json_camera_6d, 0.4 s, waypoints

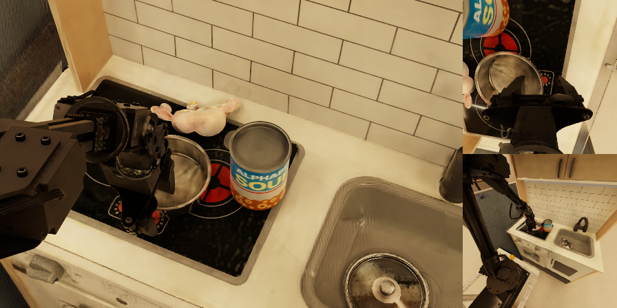R -83 54 687, 4 47 88, -31 84 -44, 42. Camera 629, 0 -57 -82
{"arm": {"position": [-0.083, 0.054, 0.687], "rotation": [0.949, 0.259, -0.178, -0.312, 0.843, -0.439], "gripper": 0.042}}

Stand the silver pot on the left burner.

{"arm": {"position": [-0.085, 0.062, 0.689], "rotation": [0.950, 0.264, -0.168, -0.313, 0.833, -0.457], "gripper": 0.000}}
